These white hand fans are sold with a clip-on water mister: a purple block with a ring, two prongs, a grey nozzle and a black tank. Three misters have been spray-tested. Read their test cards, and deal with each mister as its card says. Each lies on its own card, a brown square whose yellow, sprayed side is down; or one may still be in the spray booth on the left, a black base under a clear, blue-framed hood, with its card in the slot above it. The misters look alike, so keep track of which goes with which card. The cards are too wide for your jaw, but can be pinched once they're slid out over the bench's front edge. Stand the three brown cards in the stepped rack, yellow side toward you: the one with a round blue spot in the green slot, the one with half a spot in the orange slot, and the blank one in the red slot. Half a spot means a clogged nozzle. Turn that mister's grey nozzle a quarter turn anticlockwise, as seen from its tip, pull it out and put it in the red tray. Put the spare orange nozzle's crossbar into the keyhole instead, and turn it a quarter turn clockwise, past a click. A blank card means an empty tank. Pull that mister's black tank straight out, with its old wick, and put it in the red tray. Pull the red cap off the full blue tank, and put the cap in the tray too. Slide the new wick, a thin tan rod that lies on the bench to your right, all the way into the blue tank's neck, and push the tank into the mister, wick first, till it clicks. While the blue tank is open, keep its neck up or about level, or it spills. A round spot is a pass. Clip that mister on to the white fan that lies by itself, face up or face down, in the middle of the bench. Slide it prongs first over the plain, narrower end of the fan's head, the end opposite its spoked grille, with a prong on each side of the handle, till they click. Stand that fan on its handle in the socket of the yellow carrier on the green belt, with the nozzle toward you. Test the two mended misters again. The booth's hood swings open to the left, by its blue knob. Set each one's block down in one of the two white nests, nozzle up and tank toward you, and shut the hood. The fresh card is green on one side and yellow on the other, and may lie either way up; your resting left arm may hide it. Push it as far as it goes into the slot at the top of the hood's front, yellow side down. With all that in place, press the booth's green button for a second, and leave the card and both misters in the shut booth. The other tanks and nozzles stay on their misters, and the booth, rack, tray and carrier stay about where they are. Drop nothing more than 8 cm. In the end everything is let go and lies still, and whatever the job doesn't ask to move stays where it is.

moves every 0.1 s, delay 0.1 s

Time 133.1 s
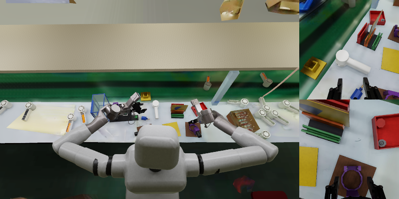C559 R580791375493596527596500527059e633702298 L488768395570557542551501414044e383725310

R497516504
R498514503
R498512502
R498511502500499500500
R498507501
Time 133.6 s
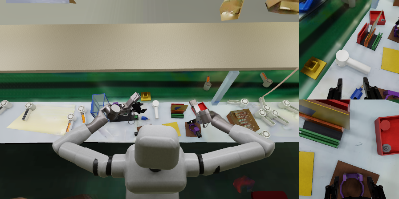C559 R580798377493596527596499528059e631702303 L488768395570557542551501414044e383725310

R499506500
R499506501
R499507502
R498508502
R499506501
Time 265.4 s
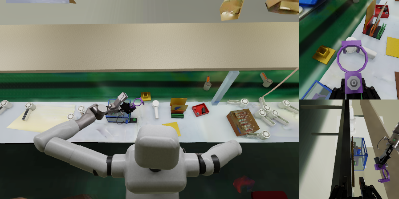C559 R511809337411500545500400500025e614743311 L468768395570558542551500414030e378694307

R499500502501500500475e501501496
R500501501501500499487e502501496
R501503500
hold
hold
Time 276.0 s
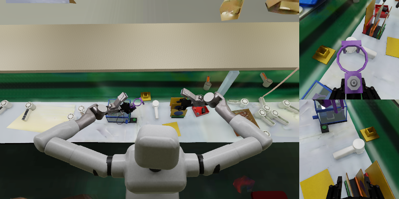C559 R545764396432569527535497594047e629701310 L468768395570558542551500414030e378694307

R475500495502517502500
R475501494501517502500
R475501495501518502500
R474505494501517502500
R474508493501517502500e489501523
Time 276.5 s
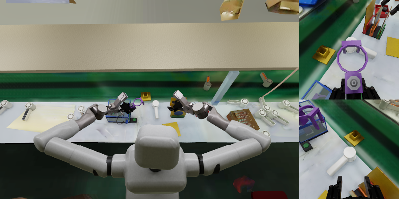C559 R534764396445565553566495575047e629703310 L468768395570558542551500414030e378694307

R474513494501517502500e484504530
R474517494501516502500
R475523493501517502500
R476528493500517502500
R475533492500516502500
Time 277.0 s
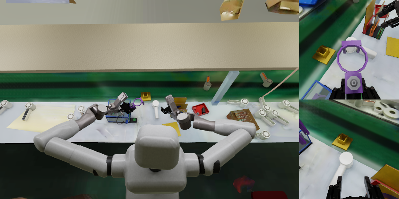C559 R523772397468560573590495543047e618710327 L468768395570558542551500414030e378694307

R477535494500517502500
R484524494499509502500
R485522495500508502500
R489522500501513501500
R484525495500511501500
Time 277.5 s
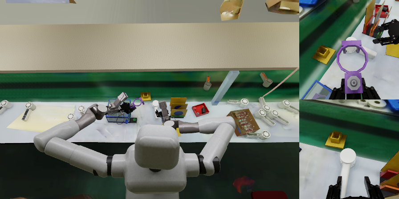C559 R517785396486558580598496520047e603722339 L468768395570558542551500414030e378694307

R488520497500507501500
R492517498500504501500
R495513499500504501500
R496512498499503500500e489503504
R497510499500502500500e490498506
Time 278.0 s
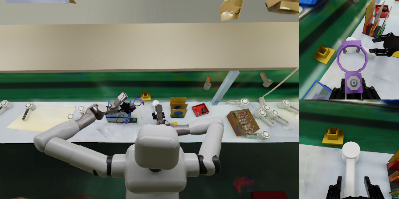C559 R513792395493558581599498511047e593729343 L468768395570558542551500414030e378694307

R498507501501503500500
R498507500501503500500
R497505501
R497502503502502498500e460458524
R497497505e476476512
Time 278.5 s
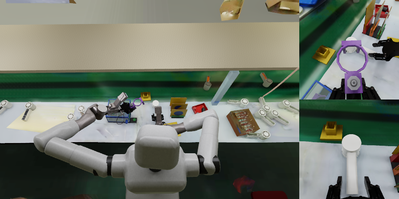C559 R512797394496559581600499506047e584721350 L468768395570558542551500414030e378694307

R498496504
hold
hold
hold
R499505507500499501500
R498510513
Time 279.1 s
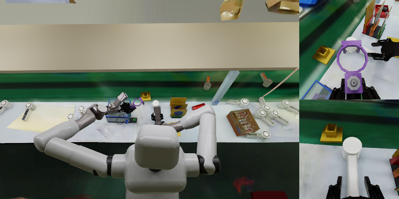C559 R511796396496557582600498506047e578715353 L468768395570558542551500414030e378694307

R501511514
R500510510500499500500
R499506506
R499506504
R499506505
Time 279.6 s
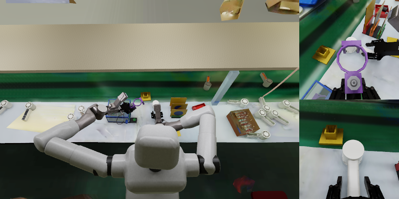C559 R512800402495556582600499507047e579717353 L468768395570558542551500414030e378694307

R499506505
R498505505
R498505505
R498504504
R498503502500499500460
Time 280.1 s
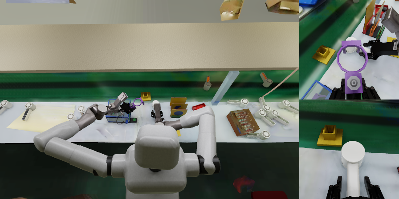C559 R512802405495556582600499507047e578718352 L468768395570558542551500414030e378694307

R498502500499499500460
R498501499499499500466
R499501499500500501475
R499501498500500501475
R499501498500500500475e497497501
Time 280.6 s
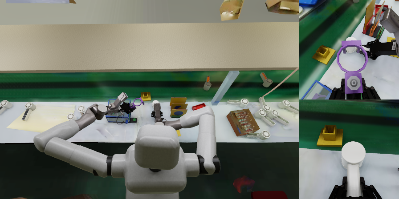C559 R511802405494556582600499508026e578718352 L468768395570558542551500414030e378694307

Re497497501
hold
hold
hold
R500486499 L502498496504506505490
R500472499 L504496493507511509490
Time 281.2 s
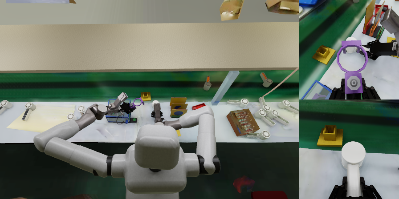C559 R511802404495557582600498508026e578716353 L468768394570559541548504412030e378693307

R498468500503495499490 L506493492508513510490
R497475498505491498490 L506493492509513511490
R498486492506487497490 L506492492509513511490
R498490490508485496490 L506492492509514510490
R500493489508485495490 L506493492509514510490
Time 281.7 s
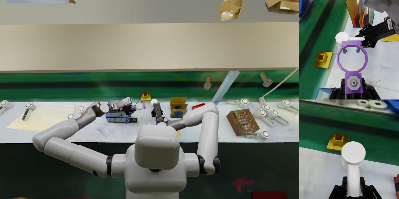C559 R510791401482550585597492525026e583709353 L471765390567566534523526406030e378691307

R499494489508484495490 L506493492508513510490e500499500
R499493489508484495490e523504492 L507493491508513511490e500500500
R499493488508485495490e528508490 L507492492509513510490
R501496488506487496490 L507492492509514510490
R499496487507485495490 L507492493509514510490
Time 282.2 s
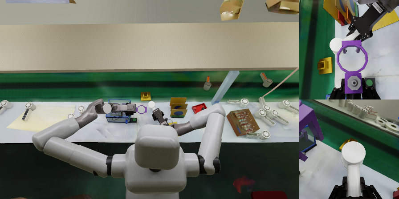C559 R508788396464541584586479547026e590708350 L472763386562572530496541409030e379689307

R499493489508484495490e523500490 L507492492509514510490
R500493489508485495490e528503487 L506492491509513511490
R502495490507487496490 L506493492509513511490
R499495488507485495490 L506493492509514510490e501499503
R500493490508485495490e522497487 L504496495505508506490e499504501
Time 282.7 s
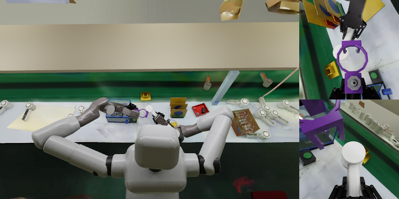C559 R506785388442534574564463567026e600706345 L475760382554579528463553424030e380686309

R500493490509485495490e526501484 L503497498
R501494491508486496490
R499494490508485496490
R493490496506490497490e513499491
R487490501504494498490e511507491
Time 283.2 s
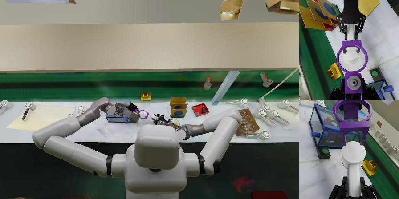C559 R504783382428531562542449575026e606704341 L475759381554580528461553425030e380687309

R489490502502497500490 Le498507500
R491494503 Le498508500
R490494503e505512495
R488493503e507515493
R492495503
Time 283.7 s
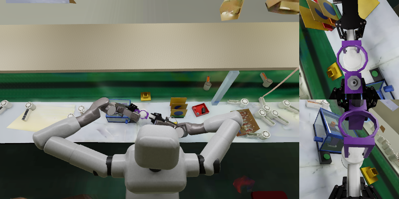C559 R499780383426531559538447576026e609707339 L475759381553580529461553425030e379689308

R493496502
R493496502e503510496
R492495502e504512495
R494496503 Le499507500
R496497502 Le499507500
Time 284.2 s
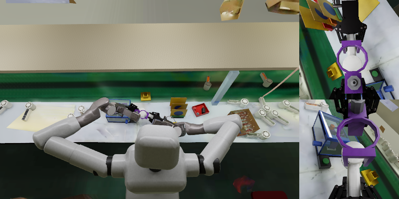C559 R496778384426531559538447576026e610711337 L475759381553580529461553425030e379689308

R499498501
hold
hold
hold
hold
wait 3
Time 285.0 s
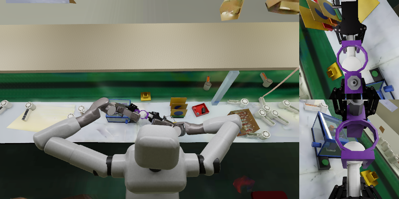C559 R495778384426531559538447576026e610712337 L475759381553580529461553425030e379690309

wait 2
L498504504
L495508508501500501490
L495511509
L497512508
L497512508
L497511508
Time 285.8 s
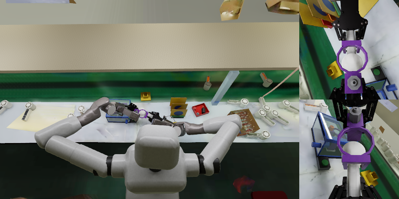C559 R495778384426531559538447576026e610712337 L474763385553580529461554425030e380691311

L498509506
L498508505
L497507506
L496508506
L497507506
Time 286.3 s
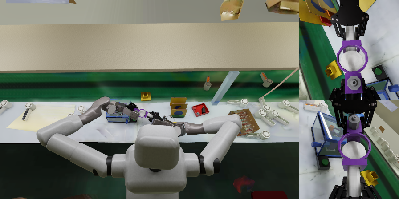C559 R495778384426531559538447576026e610712337 L473766387553580529461554425030e381691313

L498507506
L498506505
L498504503
L499502502
hold
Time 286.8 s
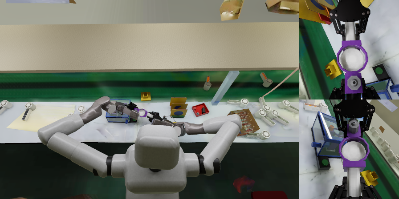C559 R495778384426531559538447576026e610712337 L473768389553580529461554425030e381691314

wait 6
L499501500499500499490
L499502501499501498490
L500503501499501497490
L500503501499501498490
L499503502499501498490
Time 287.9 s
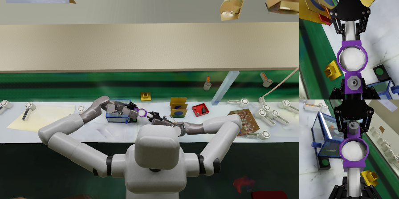C559 R495778384426531559538447576026e610712337 L473769390555579528461554425030e382692315

L499504503
L499505503
L500506503
L499506504
L499506504
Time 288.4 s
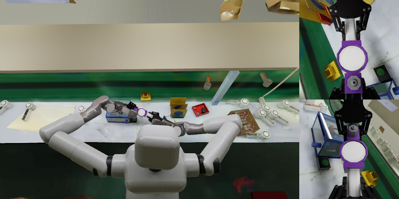C559 R495778384426531559538447576026e610712337 L473771391557578527461554425030e382692316

L500503502
hold
hold
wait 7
R499500500500500500522
R499500500500500500522
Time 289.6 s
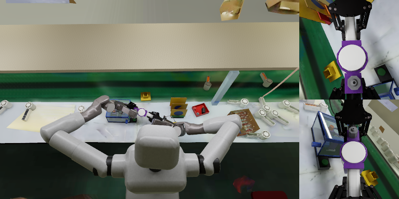C559 R495778384426531559538447576027e610712337 L473773392557578527461554425030e383693317

R500500500500500500518
R502502502 L501498499
R502503502 L501498499
R503503502
R503503503 L501498500
R503503503 L501498500
R503503503
R503503503
R503503503
R503503502
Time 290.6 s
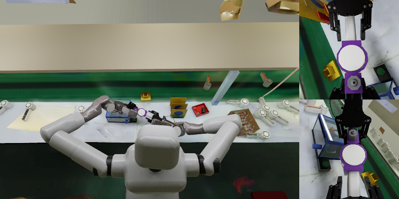C559 R494777384425530559538447576047e610712337 L472773392556578527461554425030e383693317

R502502501
R501502500
R501502500
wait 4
R510497493
R518494487
R518493487
R514493490e519502480
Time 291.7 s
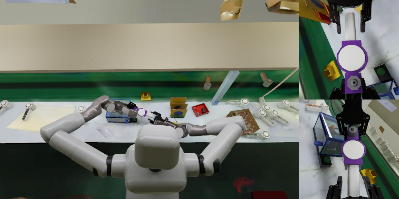C559 R499776381426531559538447576047e613711334 L472773392557578527461554425030e383693317

R511494492e517505480
R510495494
R507496494
R506497495
R506497495
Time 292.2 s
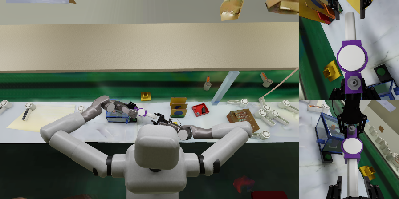C559 R504774377426531559538447576047e620711326 L472773392557578527461554425030e383693317

R505496495e508503488
R505496495e508504487
R504498497
R502498498
R500498499
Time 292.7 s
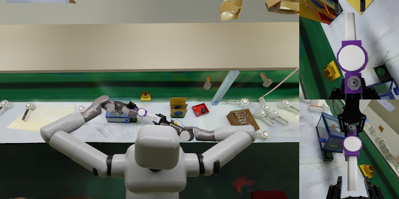C559 R507773375426531559538447576047e623711322 L472773392557578527461554425030e382693316

hold
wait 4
L486495500504496501490
L472489501509492501490
L471490501509492501490
L472490500509492501490
